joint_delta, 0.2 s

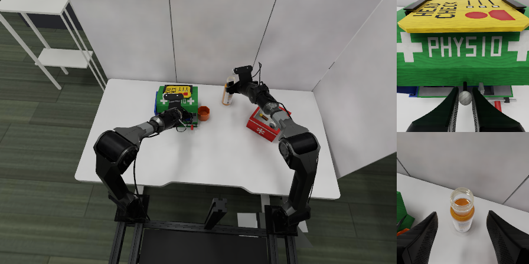R joints 22 119 -97 -3 22 4, 546 -90 201, 73 29 -62, 36 -93 -1, 63. L joints -30 99 -60 46 31 -70, 400 166 131, 60 5 -80, 9 -100 0, 16. Camera -136 40 961, 48 2 -88, 8 -100 2

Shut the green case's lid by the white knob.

R500500500500500500499 L493535548556460413495
